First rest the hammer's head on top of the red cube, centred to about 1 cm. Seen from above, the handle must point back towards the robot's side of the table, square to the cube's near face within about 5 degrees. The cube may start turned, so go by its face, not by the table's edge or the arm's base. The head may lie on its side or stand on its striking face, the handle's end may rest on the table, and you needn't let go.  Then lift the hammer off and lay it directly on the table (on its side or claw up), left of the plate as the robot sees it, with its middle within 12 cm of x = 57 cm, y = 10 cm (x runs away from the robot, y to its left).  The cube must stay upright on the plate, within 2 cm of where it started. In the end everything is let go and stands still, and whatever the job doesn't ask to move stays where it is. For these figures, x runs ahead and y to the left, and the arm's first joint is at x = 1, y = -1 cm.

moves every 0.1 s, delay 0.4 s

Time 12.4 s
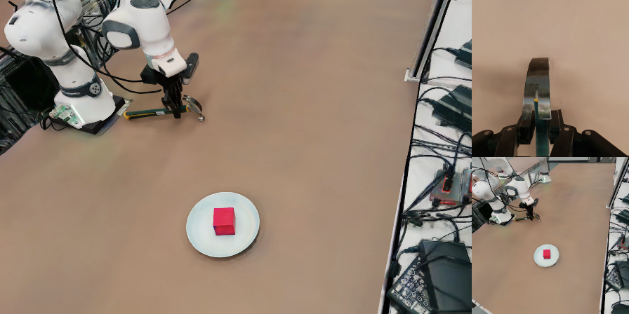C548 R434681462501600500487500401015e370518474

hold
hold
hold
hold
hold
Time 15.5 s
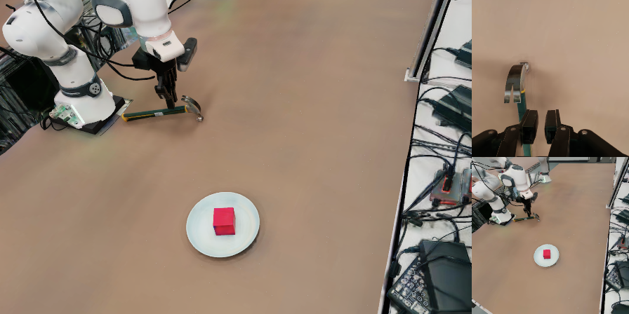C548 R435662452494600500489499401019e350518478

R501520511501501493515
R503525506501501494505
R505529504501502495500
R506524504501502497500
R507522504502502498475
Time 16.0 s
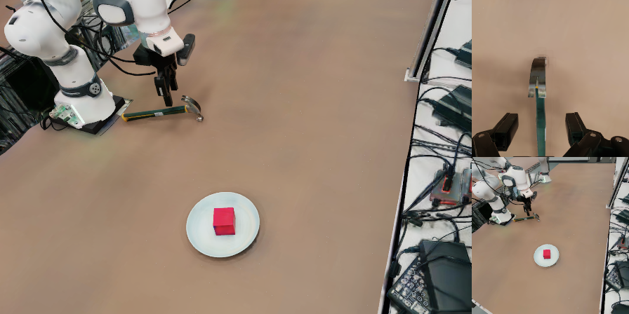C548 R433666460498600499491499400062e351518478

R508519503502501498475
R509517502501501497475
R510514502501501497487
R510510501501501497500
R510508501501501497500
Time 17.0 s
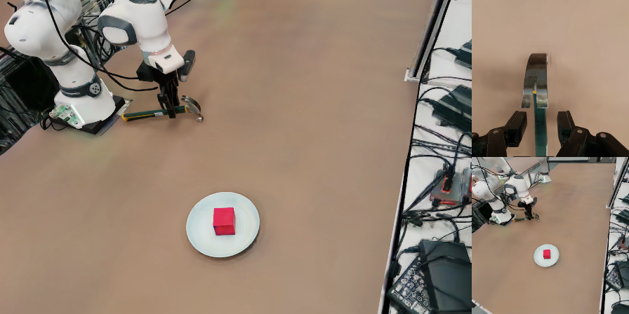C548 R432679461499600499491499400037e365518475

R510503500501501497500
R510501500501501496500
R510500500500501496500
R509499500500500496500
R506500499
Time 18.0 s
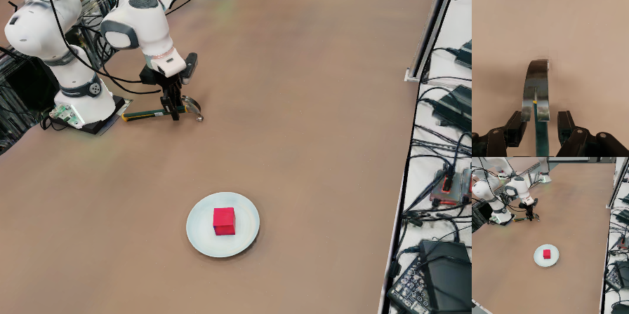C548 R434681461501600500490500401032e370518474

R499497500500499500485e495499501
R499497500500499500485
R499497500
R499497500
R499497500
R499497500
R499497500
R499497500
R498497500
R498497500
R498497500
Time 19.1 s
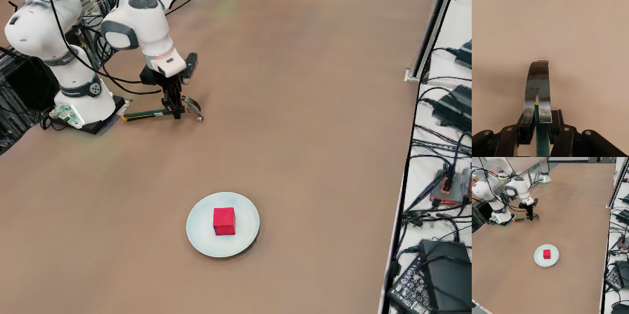C548 R434681461502600500491500400015e370518474

R499498500
R499498500
R500498500
hold
hold
hold
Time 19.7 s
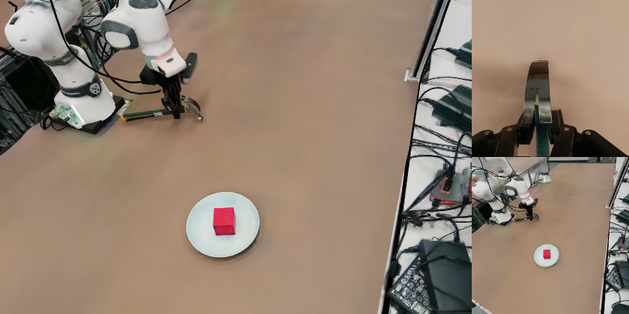C548 R434681462501600500491500400015e369518474

hold
R500487499
R500473499
R503454490
R507439480
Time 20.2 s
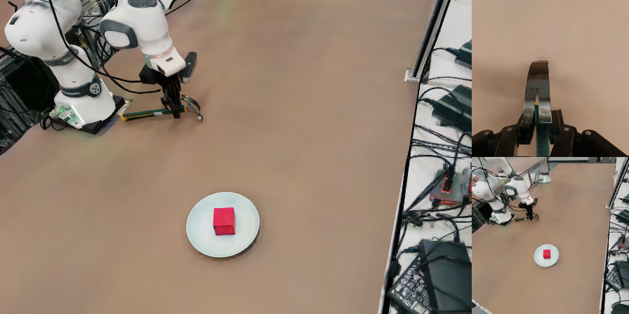C548 R434680462501600500491500400015e365518475

R511443466499501499490
R513453454
R513467446498499500490
R510483455
R511491453499498503490
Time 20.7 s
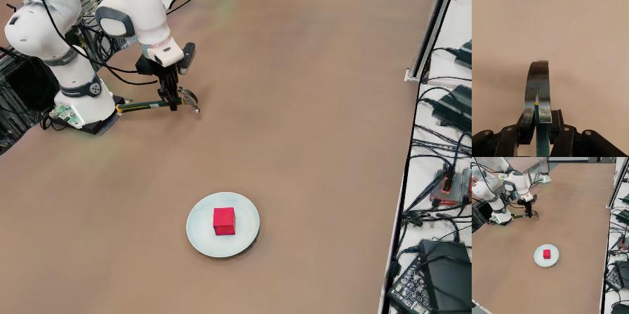C548 R434667460500600501490501401015e354518477

R513495451498498504490
R515496444498497505490
R514499450498498505490
R515502447499498506490
R515503444499498506490
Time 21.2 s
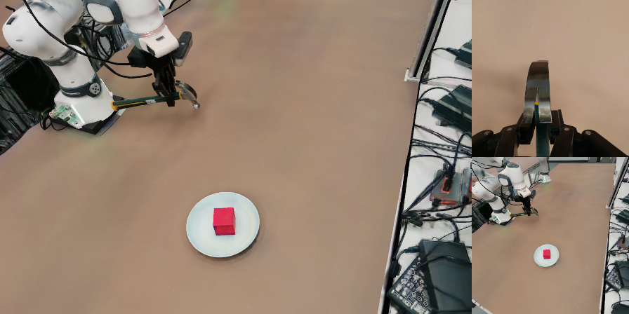C548 R437657448503600501490501401015e345519478

R516503439498497506490
R514505447498498506490
R514506445498498506490
R513507443498497506490
R514506437498497506490
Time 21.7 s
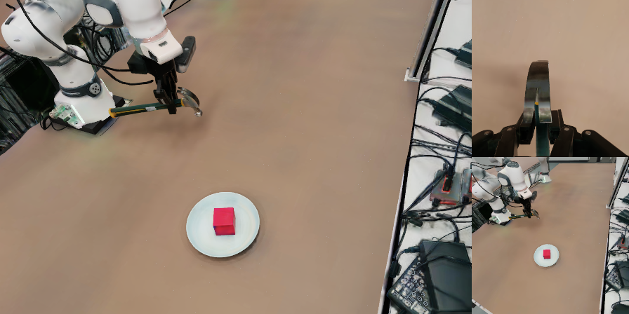C548 R441654434501600501491501400015e352518475

R511507445498498506490
R511508443498498506490
R511509441498497507490
R512509437498497507490
R510510444498498506490
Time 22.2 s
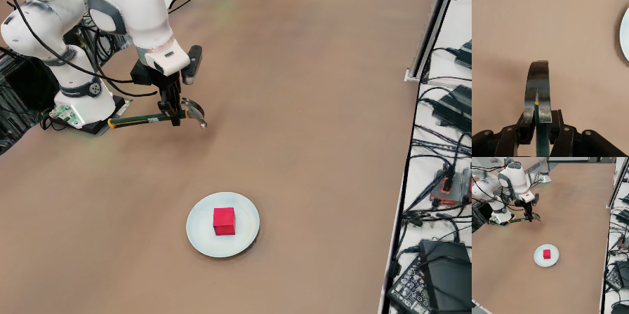C548 R445652420499600501493501400015e361518470

R510511442498498506490
R510512441498498506490
R511511437498497507490
R509512445498498506490
R510513443499498506490
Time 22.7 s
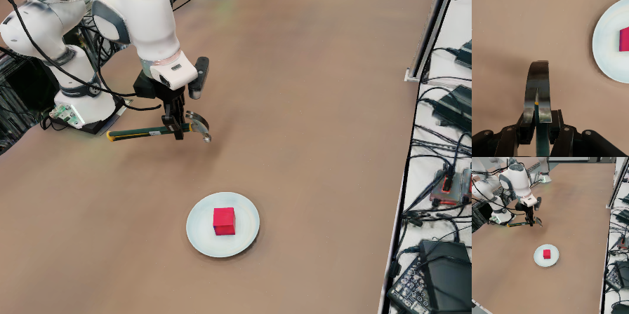C548 R449652404496600500494500400015e371520464

R510514441499498506490
R511514437499498506490
R509515446499499505490
R510517445500499505490
R510518444500499504490
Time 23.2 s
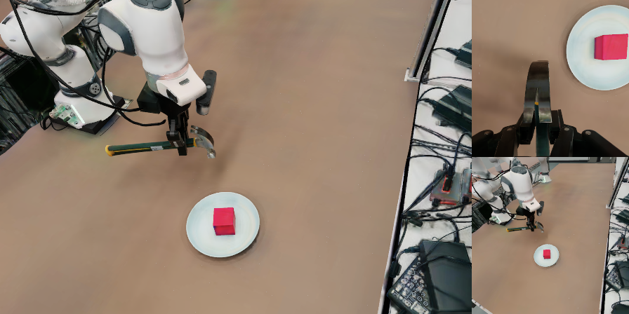C548 R452651391493600499496498400015e379522459

R511518440501499504490
R509518448501499504490
R508521451501500503490
R507523455501500503490
R506524458
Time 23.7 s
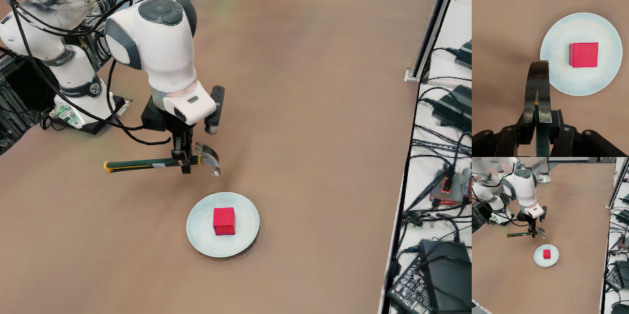C548 R456651375491600497497497400015e388527453

R504523461501499503490
R502521468
R501523474
R500525478
R499526480
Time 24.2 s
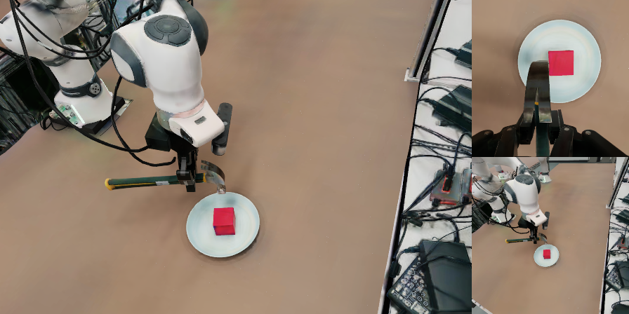C548 R459653365490599498497497400015e394532447

R498527480
R498525481
R498525481
R498524482
R498524482
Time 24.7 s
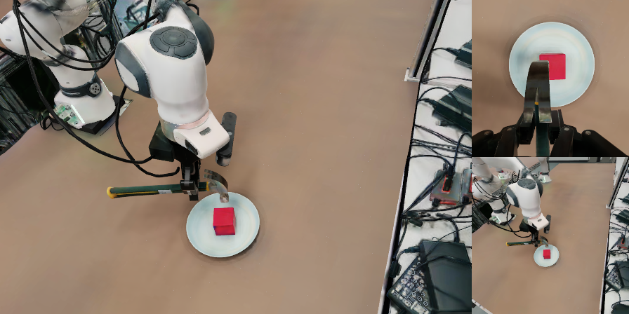C548 R460656362489599498498498400015e397534445

R498524482
R498523482
R499521482
R499520482
R499519482
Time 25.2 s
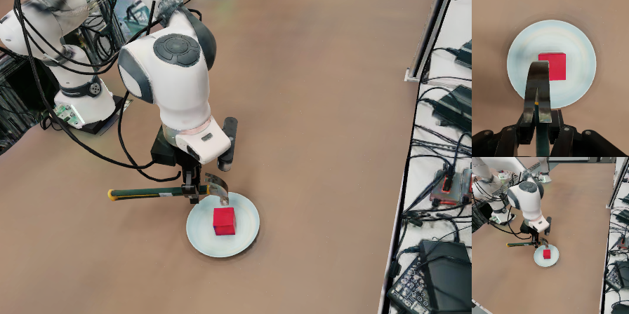C548 R460658362488599499498498400015e398535444

R499519482
R499519484
R499517489
R500512495
R501506500
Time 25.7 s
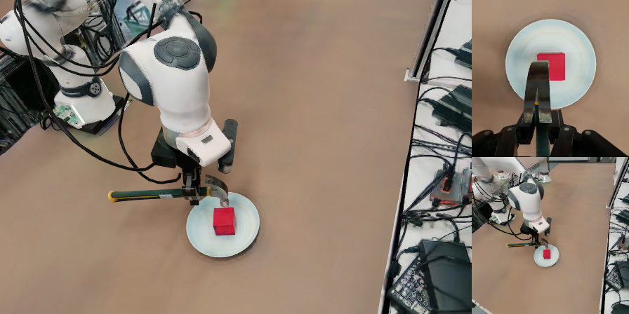C548 R460659361489599498498498400015e399537443

R502499503
R501495504
R499494503
R497495503
R496496504
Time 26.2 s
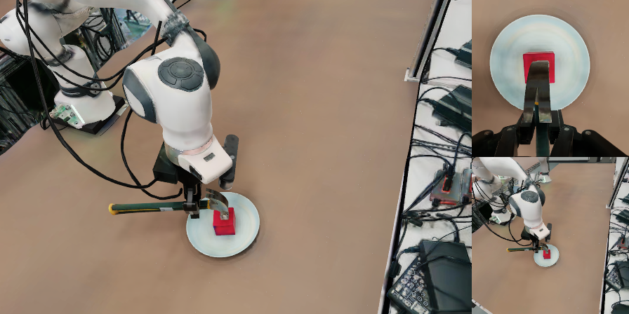C548 R460665357487599498498498400015e401540440

R496497504
R496498504
R495499504
R495500504
R496500503
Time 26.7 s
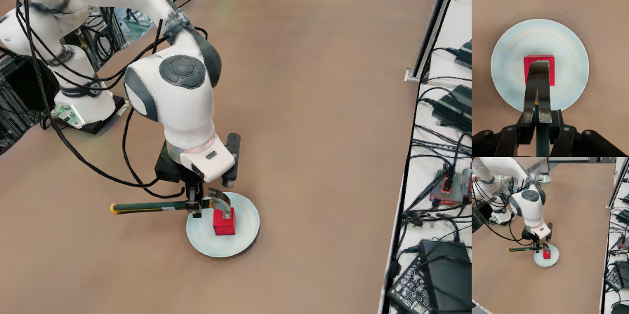C548 R461663357488599498499498400015e401540440

R498500502
hold
hold
hold
hold
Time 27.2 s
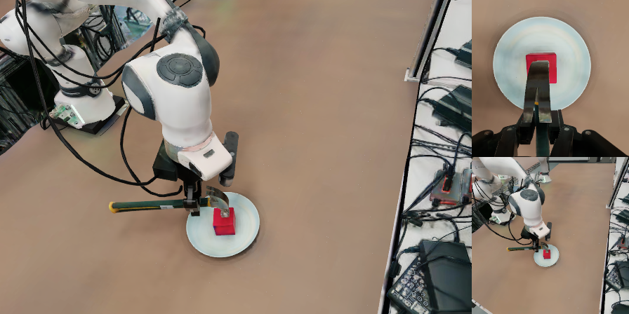C548 R459663358488599498498498400015e401539441

R500501499500500499490
R499503500500499498490
R499504500
R500505499
R501505498
R503505498
R503505497499499497490
R504506497499498497490
R503505497
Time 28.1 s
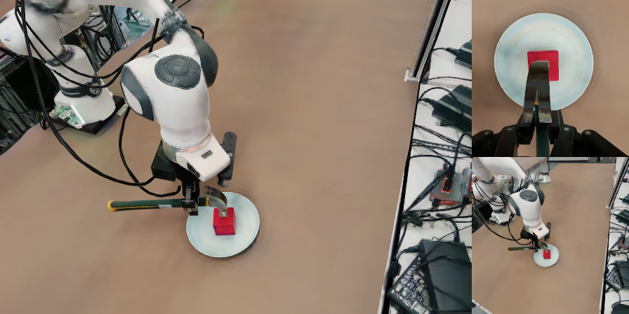C548 R458664359488599499498499400015e400539441

R503504497
R504504497
R504503497
R504503497
R503503498
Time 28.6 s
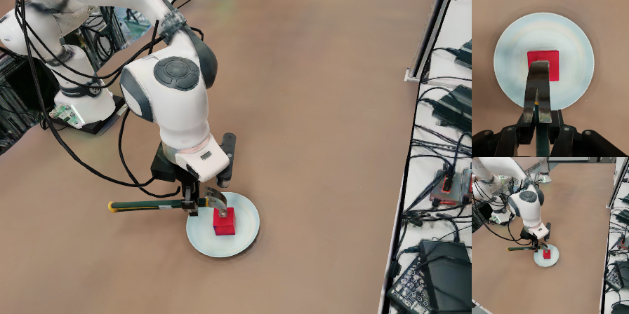C548 R458665359488599499498499400015e400539441

R502502498
hold
hold
hold
hold
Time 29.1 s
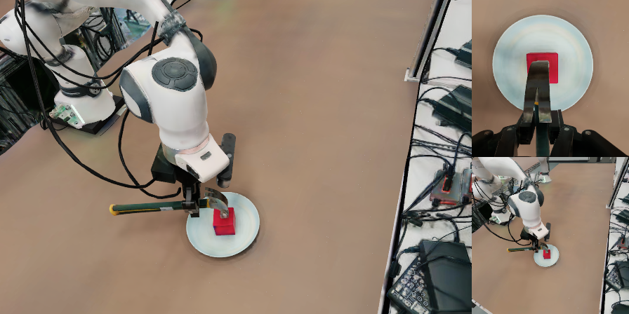C548 R459665358490600498499498400015e400539441

hold
R500502500
R500503500
R500503500
R500502500
R500502499
R500502499
R500502499
R500502499
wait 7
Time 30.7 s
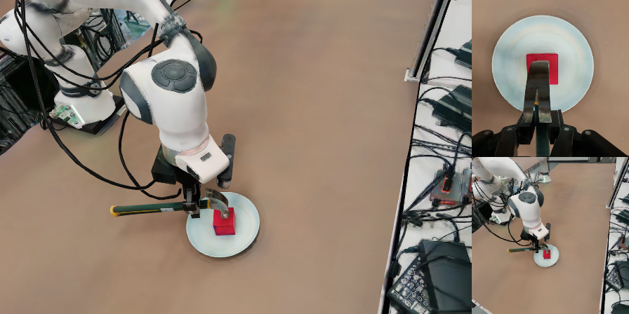C548 R459666358490600498499498400015e400539440

R501500499
R501501499
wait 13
R499501501
R499502501
R499502501
R499502501
R499502501
R499502501
R499502501
R499502501
R499502501
R499502501
R499502501
R499502501
R499502501
R499502501
hold
hold
hold
hold
hold
hold
R501489503
R502476505
R509470517
R516465529500501500490
R522461539
R524463545500504500490
R522468548499505500490
R520473547499507500490
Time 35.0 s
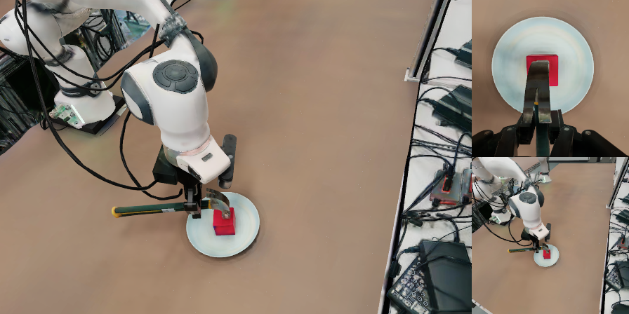C548 R462664361491600499500499400015e400538442

R512477535499506500490
R511479534499507499490
R513479535498508499490
R517479539498509498490
R516480533498507498490
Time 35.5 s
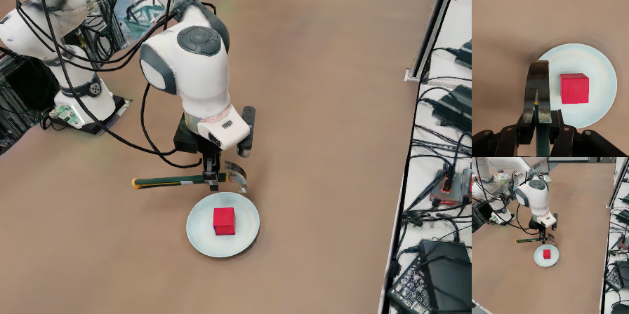C548 R472660375492600500495499400015e400535447

R518480534498507497490
R519481535498508496490
R521482539498510495490
R517482532498508496490
R518482535498508496490
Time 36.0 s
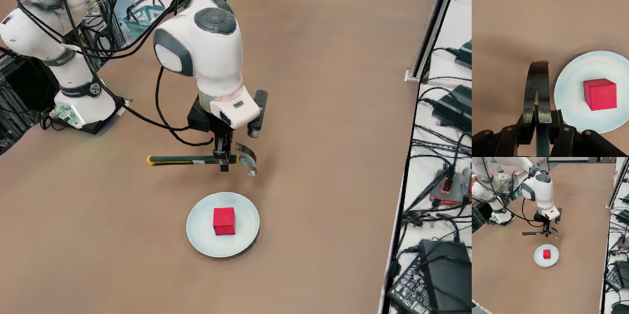C548 R479659389493600500485499401015e400533452

R520483536498509496490
R523483540498510495490
R518483533499508496490
R519484535499508496490
R520484535499509496490
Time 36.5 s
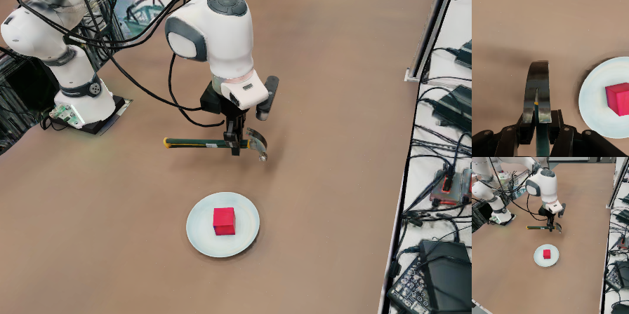C548 R486659400496600499477498403015e400532456

R523485539499510495490
R518485532499508496490
R519487534499507496490
R520489535499507496490
R524491538499507496490
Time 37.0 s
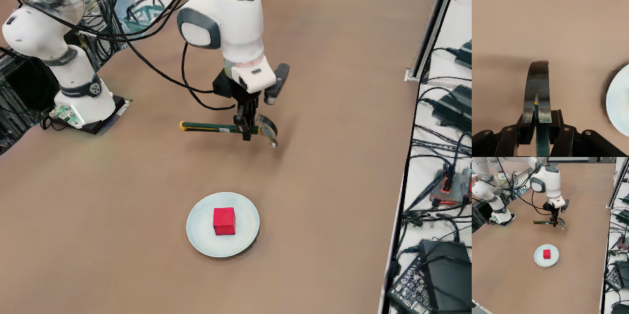C548 R494659412499600499467498406015e401532459

R520491531499506497490
R521497531499504497490
R523504529499503498490
R526510531499502498490
R523520526
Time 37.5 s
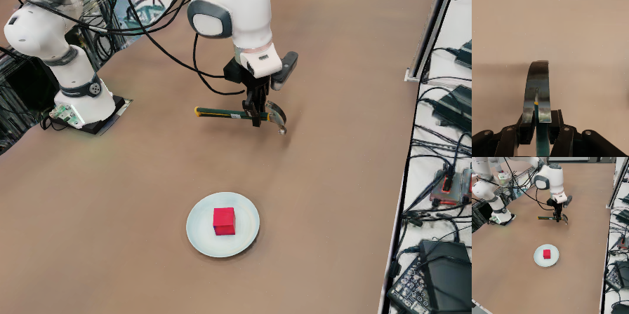C548 R501660427502600498460499408015e403533463

R521524519
R518521510
R516517503
R515511499
R514502499
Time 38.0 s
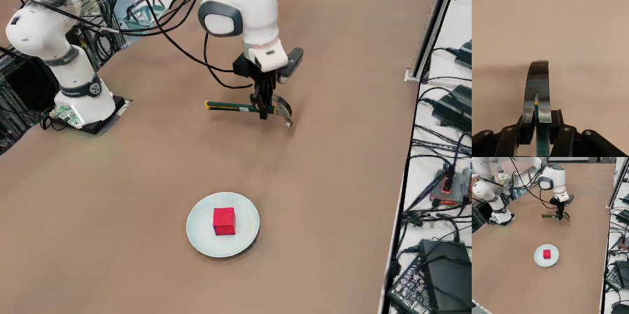C548 R506670437502600498459499409015e408536465

R513498500
R512496500
R512495500
R512496500
R512496500
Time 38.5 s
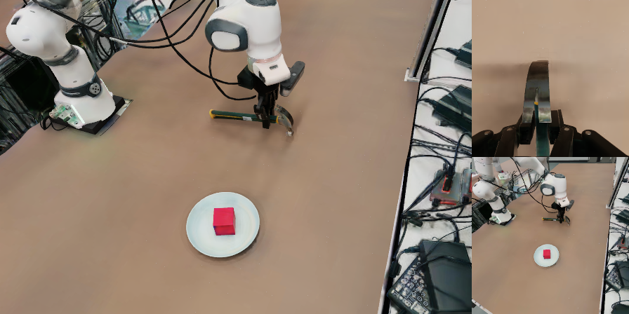C548 R507678437502600498459499409015e413540465

R512496501
R512495501
R512494501
R512493501
R512493501
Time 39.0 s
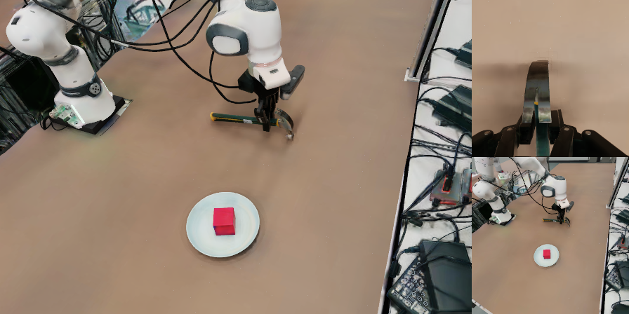C548 R506680437502600498459499409015e414541465

R512494501
R512495501
R512495501
R512495501
R512495501
R512495501
R511495501
R508495501
R504495500
R501496500
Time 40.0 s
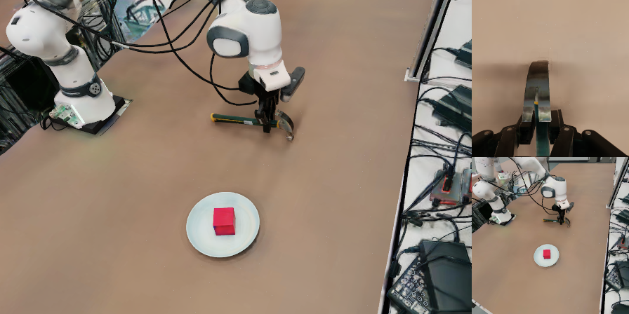C548 R508681437503600498458499409015e415542465

R498497500
R497498500
R496498500
R496498500
R496498500
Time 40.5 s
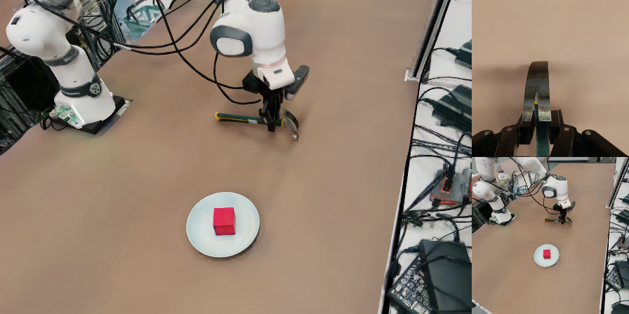C548 R510680437504600497458499409015e415542465

R496498500
R496498500
R496498500
R496498500
R497498500
R497498500
R498498500
R498499500
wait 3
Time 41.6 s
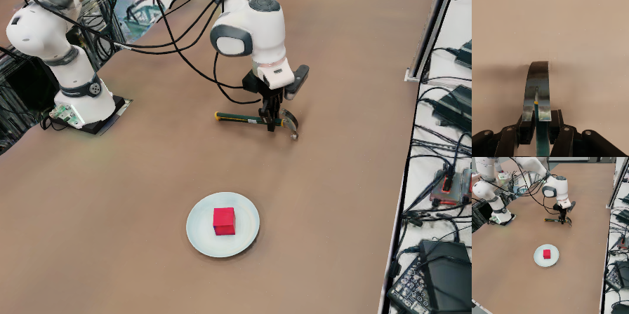C548 R510680437504600497458499409015e415542465

hold
hold
R502500499499500500516
R503500498499500500516
R503500498500500500522
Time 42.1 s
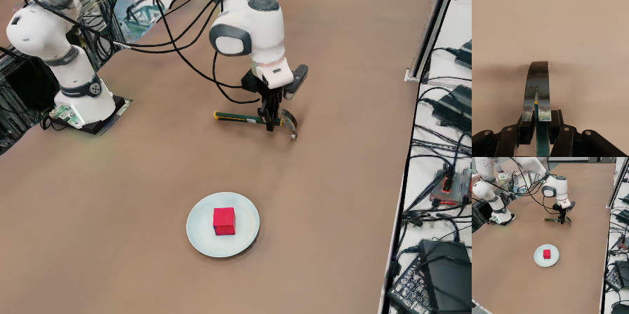C548 R509680438503600497458499409015e415542465

R503500498500500500517
R502503498500500500508
R501505498
R500506498
R500507499
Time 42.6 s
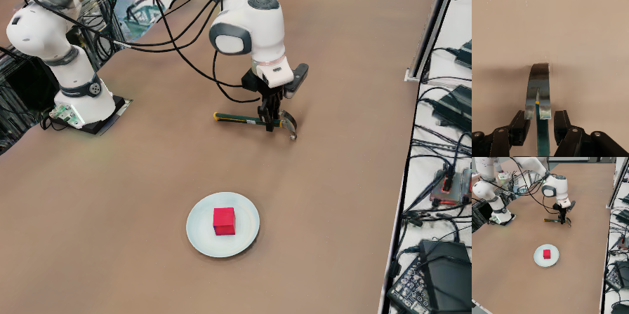C548 R510678437504600497458499409037e415541465

R500507499
R500507499
R500506499
R501505499
R502495499500500500525
R503485499500500500525
R503468498500500500525
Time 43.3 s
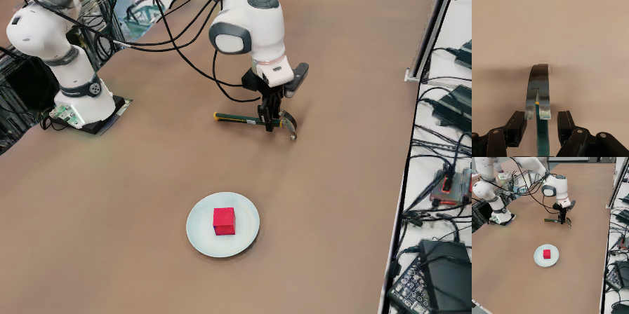C548 R510679437504600497458499409037e415541465

R501454499500500500516
R499444499500500500506
R497440499
R495447500
R495456499
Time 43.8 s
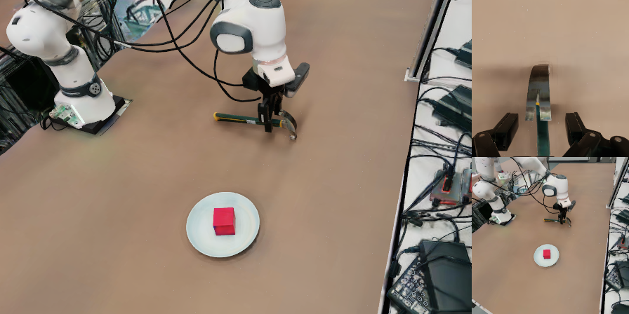C548 R511676437503600497458499409063e413540465

R495472499
R495485498
R496493498
R496496498
R496496498
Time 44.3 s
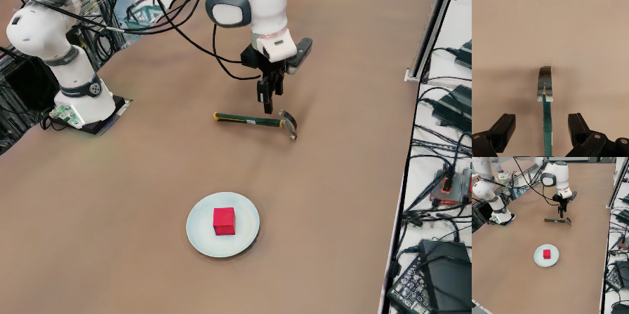C548 R511658438504600499457501410062e407534466

R496496498
R497496498
R497496499
R498496500
R498497501
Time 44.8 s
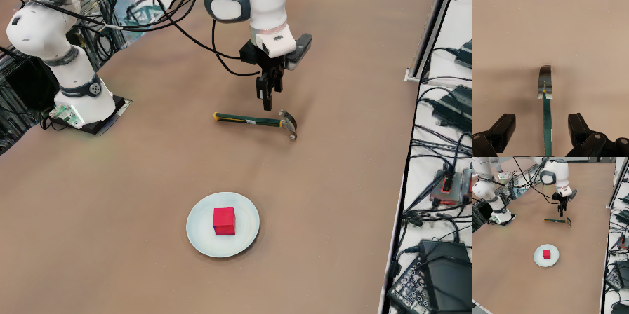C548 R510658437504600498458500409062e406534466

R498498501
hold
R499501501
hold
hold
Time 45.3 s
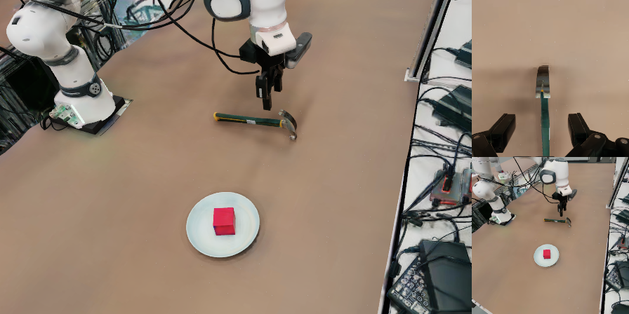C548 R510656437503600497458499409062e405533466

hold
hold
hold
hold
hold
